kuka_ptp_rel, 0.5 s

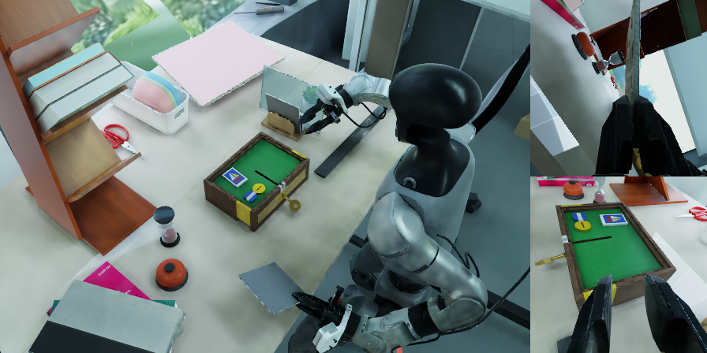R joints -30 -54 11 -3 34 20 53, 328 -110 138, 44 81 -38, 90 -41 15, 26. L joints 52 -2 17 -15 -84 2 -53, 105 254 74, 96 21 16, -5 -42 91, 3. Camera -129 679 1012, 38 -52 -76, -81 -59 0

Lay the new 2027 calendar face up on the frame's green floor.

R: PTP_REL {A1 -2.74, A2 0.66, A3 -1.52, A4 2.59, A5 4.84, A6 7.21, A7 -0.62}
R: GRIP(25.7)
L: PTP_REL {A1 -3.42, A2 1.86, A3 -2.36, A4 -5.17, A5 16.99, A6 -12.62, A7 1.62}
L: GRIP(0.0)
